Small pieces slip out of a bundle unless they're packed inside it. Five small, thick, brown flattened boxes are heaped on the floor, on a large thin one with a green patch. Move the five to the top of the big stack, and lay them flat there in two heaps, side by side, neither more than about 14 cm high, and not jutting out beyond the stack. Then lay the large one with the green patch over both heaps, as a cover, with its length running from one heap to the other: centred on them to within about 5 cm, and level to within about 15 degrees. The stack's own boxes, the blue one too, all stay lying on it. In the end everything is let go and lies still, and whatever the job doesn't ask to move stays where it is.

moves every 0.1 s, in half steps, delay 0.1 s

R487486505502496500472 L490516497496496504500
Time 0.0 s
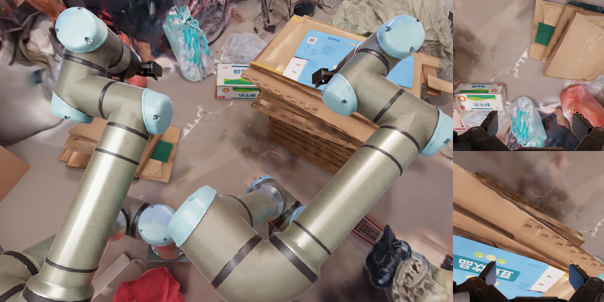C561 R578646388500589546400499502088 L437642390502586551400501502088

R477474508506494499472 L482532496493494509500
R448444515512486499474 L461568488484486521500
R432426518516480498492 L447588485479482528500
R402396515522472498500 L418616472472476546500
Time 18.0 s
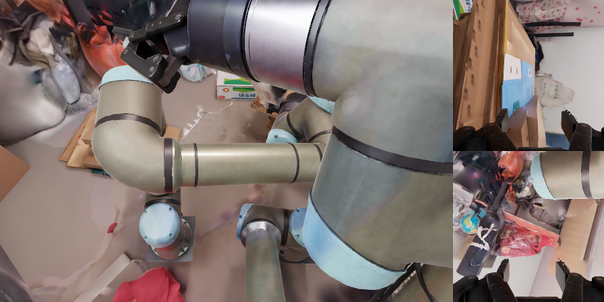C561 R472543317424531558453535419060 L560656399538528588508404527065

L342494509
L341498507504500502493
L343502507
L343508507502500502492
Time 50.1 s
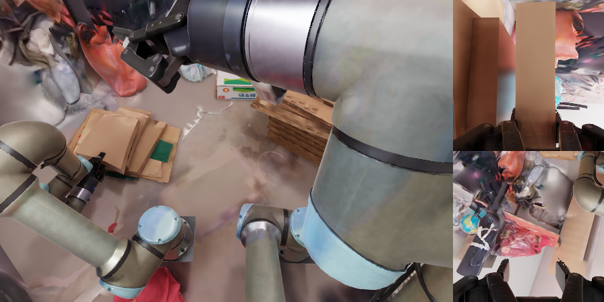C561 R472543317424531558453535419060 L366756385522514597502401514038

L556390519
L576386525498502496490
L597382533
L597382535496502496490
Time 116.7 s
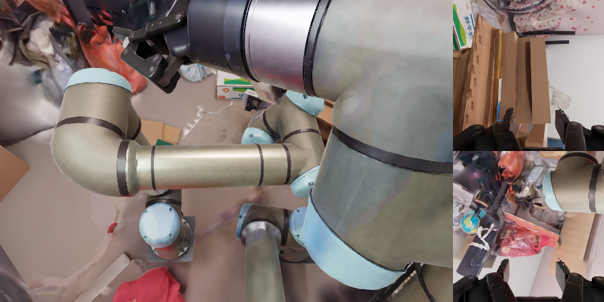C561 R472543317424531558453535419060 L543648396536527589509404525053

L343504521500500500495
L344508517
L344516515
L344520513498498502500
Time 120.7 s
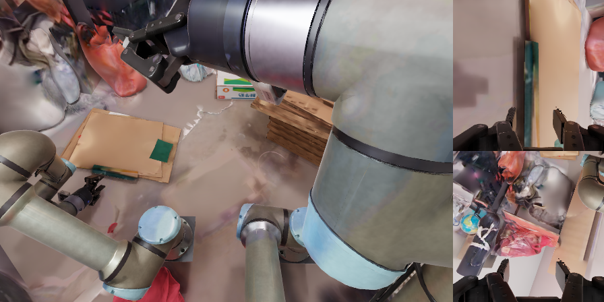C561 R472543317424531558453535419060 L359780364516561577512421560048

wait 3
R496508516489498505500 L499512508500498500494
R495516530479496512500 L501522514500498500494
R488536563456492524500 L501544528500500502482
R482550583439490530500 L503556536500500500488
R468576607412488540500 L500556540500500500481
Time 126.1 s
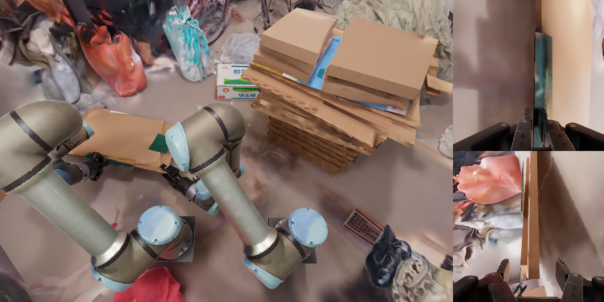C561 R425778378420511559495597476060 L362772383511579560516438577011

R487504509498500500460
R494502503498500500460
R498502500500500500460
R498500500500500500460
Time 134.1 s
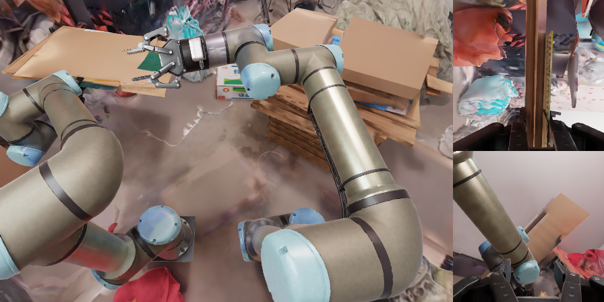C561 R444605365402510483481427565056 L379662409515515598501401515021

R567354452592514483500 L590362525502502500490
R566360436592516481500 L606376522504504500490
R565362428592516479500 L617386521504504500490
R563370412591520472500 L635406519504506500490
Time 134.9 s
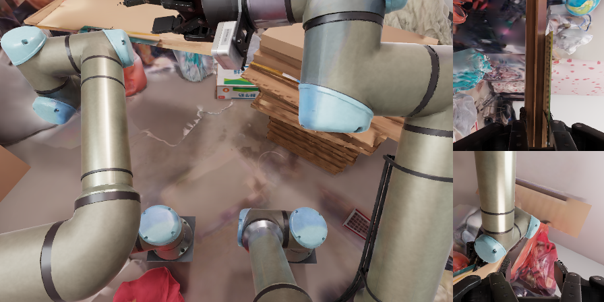C561 R467556337412534533456416468056 L423625417521512597502401511021

R528428396563520472500 L662484511504510498490
R517454423542514480500 L662494509504510498490
R509468443532512485500 L662494507504510498490
R504486474513506493500 L662496505504510498490
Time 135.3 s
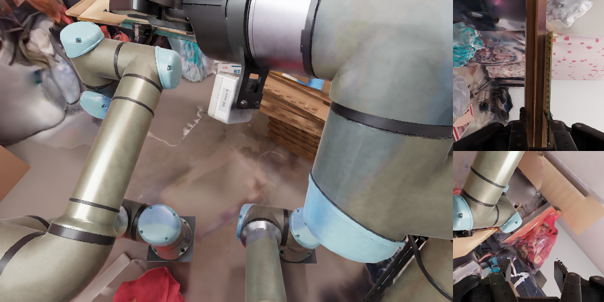C561 R472545320422531555439441447056 L452623419527509596502400509021

R501492488506502497500 L662494505504508498490
L662496503502508496490
L662498503502508496490
L665500502500508498490
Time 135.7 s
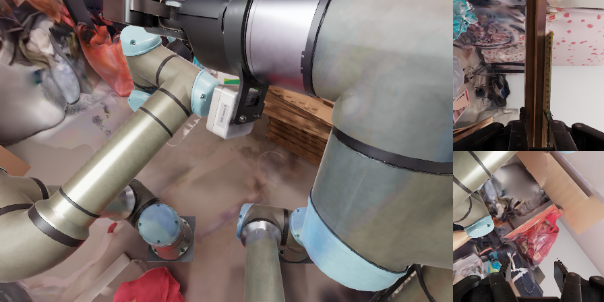C561 R472543317424530558437444446056 L482623420532507594502400507021

L663498499500506498490
L663498497498506498490
L663500495498506496490
L663502495498506496490
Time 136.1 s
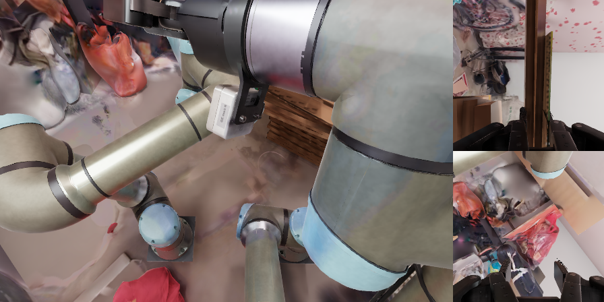C561 R472543317424530558437444446056 L512623420536508593501400508021

L663502493498506496490
L661502493496506498490
L663502493496506498490
L661504493496506498490
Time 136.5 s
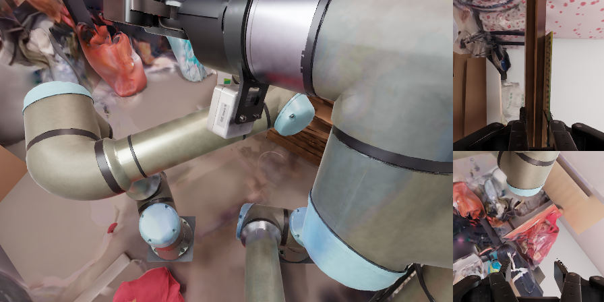C561 R472543317424530558437444446056 L542624419540509591500400510021

L663504493498506498490
L655502495498506498490
L647502494496506498490
L613516495
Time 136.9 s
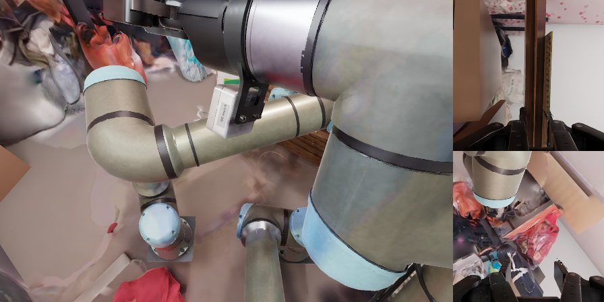C561 R472543317424530558437444446056 L571625418543510590500401511021

L587530496
L542550498
L522556498
L502552498
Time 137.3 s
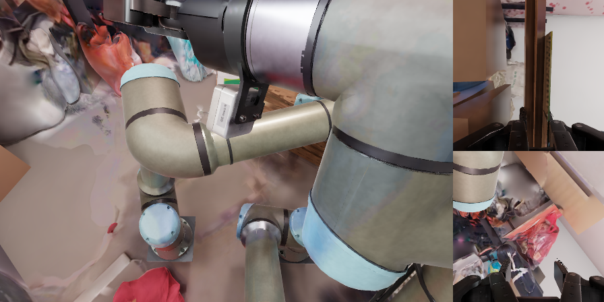C561 R472543317424530558437444446056 L585632418545511589500401513022

L502536498
L502518498
L500506498
hold
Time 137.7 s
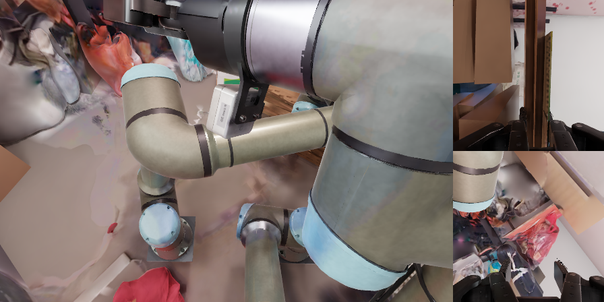C561 R472543317424530558437444446056 L585638418545511589499401513022

hold
L500500500
L500502500
L500504500
hold
L500502500
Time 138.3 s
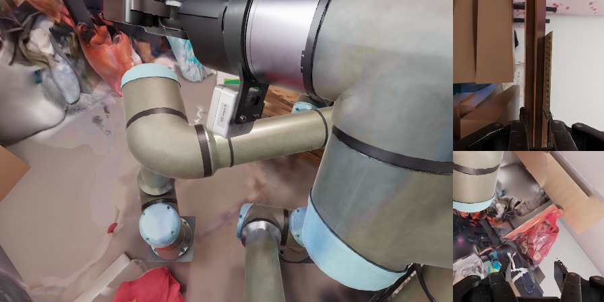C561 R472543317424530558437444446056 L585639418545511589499401513022

L500504500
L500504500
L500504500
L500504500
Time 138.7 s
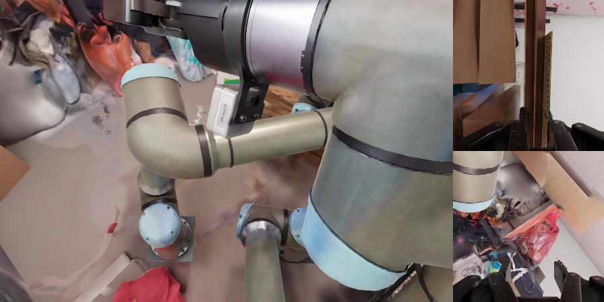C561 R472543317424530558437444446056 L585639418545511589499401513022

L500506500
L500506500
hold
L500504500
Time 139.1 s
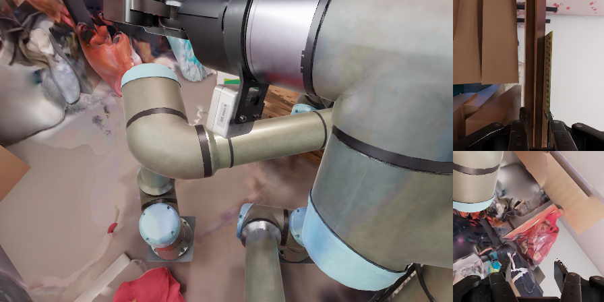C561 R472543317424530558437444446056 L585640418545511589499401513022

L502504500
L502506500
L500504500
L500504500
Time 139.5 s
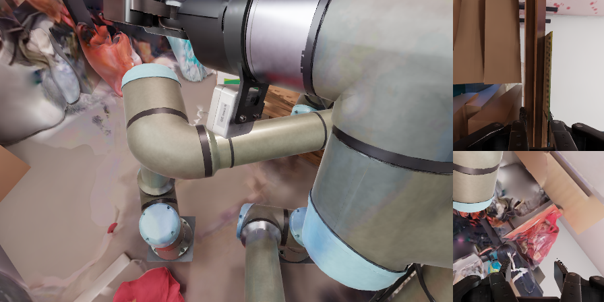C561 R472543317424530558437444446056 L586641418545511589499401513022

L500504500
L500504500
L500504500
L500504500
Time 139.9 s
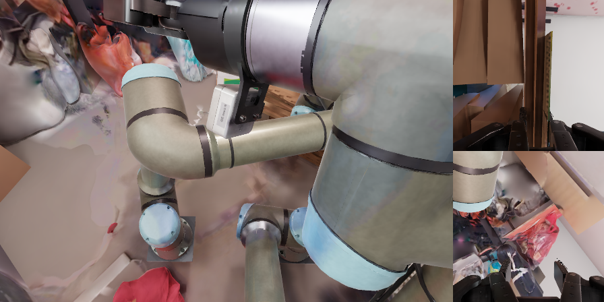C561 R472543317424530558437444446056 L585642418545511589499401513022

L500504500
L500506500
L500500500
L500500500
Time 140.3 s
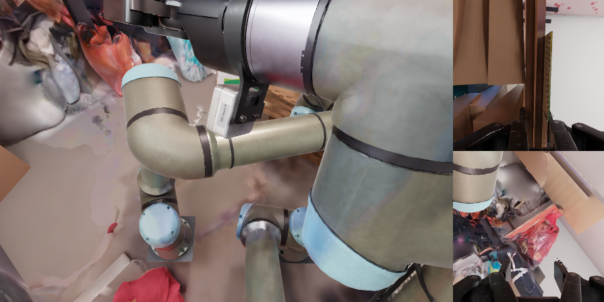C561 R472543317424530558437444446056 L585643418545511589499401513022

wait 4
L500500498
L498500498
L498498498
L498498498500500500514
L498496498
L498496496500500500511
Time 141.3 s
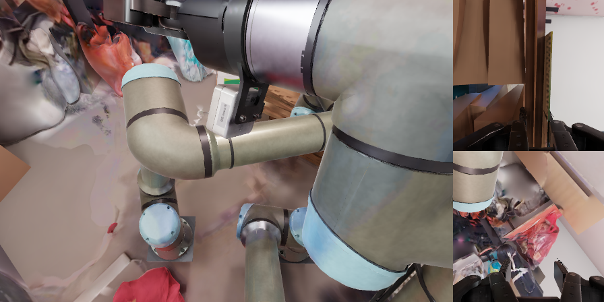C561 R472543317424530558437444446056 L585643418545511589499401513025

L498496496
L498498496500500500504
L496498496500500500506
L492498483500500500509
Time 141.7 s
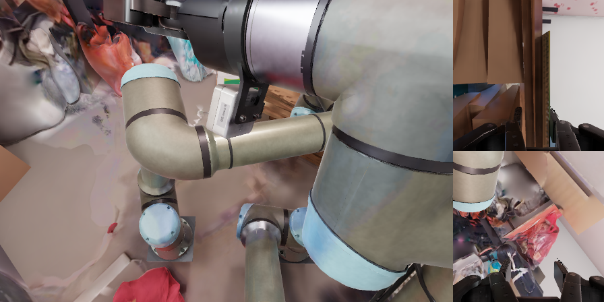C561 R472543317424530558437444446056 L585642417545511589499401513036

L485496470
L480494460500500500506
L478494458
L475494449500500502506
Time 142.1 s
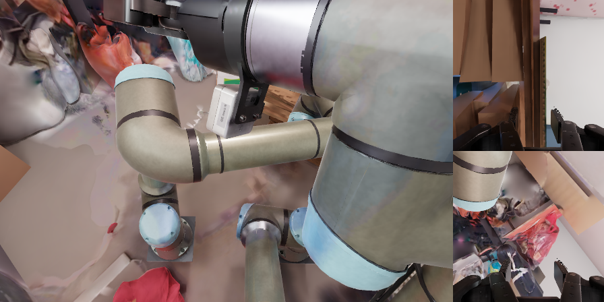C561 R472543317424530558437444446056 L582641412545511589499401512043

L471492443
L465490428500500500509
L458488418500500500506
L464490430500500500508
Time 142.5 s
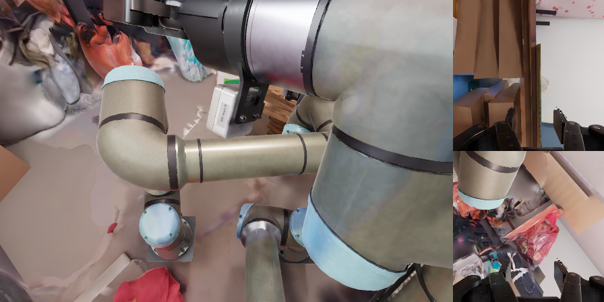C561 R472543317424530558437444446056 L577640401544511589499401512051

L474492451
L488498479
L495500489
hold
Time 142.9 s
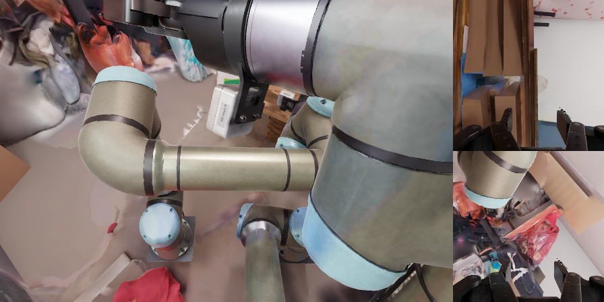C561 R472543317424530558437444446056 L573638392544511589499401512056

hold
hold
hold
hold
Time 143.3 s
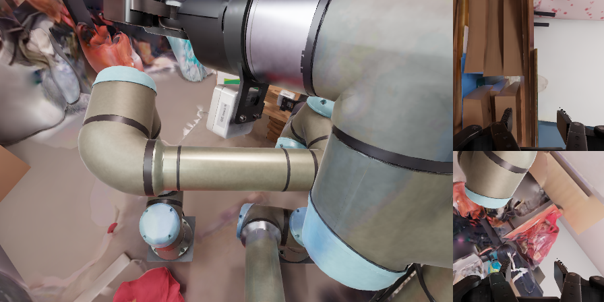C561 R472543317424530558437444446056 L573638392544511589499401512056

hold
hold
hold
hold
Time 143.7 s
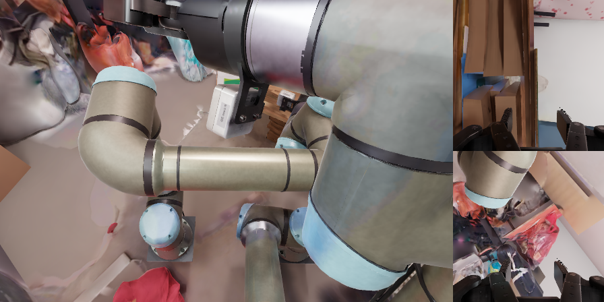C561 R472543317424530558437444446056 L573638392544511589499401512056

hold
hold
hold
hold
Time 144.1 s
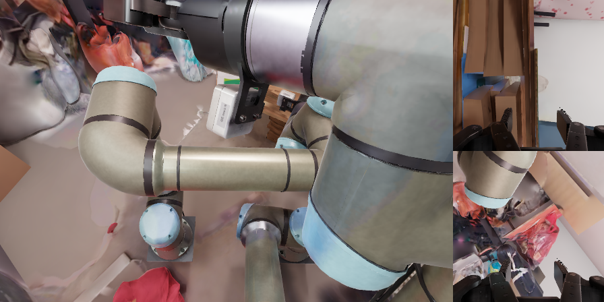C561 R472543317424530558437444446056 L573639392544511589499401512056

done
